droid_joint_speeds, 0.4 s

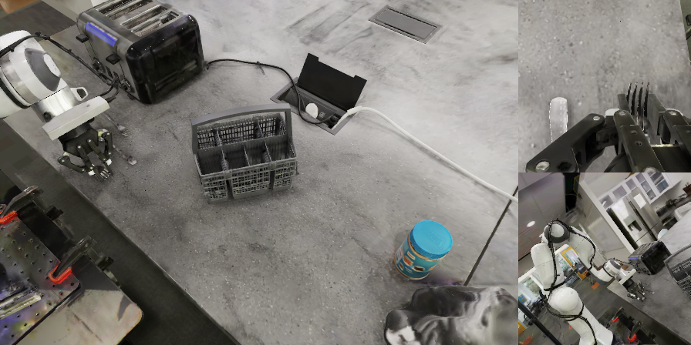R joints 19 18 -3 -150 -52 144 -21, 349 25 19, -5 -50 -86, -99 11 -1, 24. Camera 153 -614 750, 47 38 -80, 62 -78 0

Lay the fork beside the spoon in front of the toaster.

[-0.01, 0.00, 0.01, 0.00, 0.00, 0.00, 0.01, 1.00]
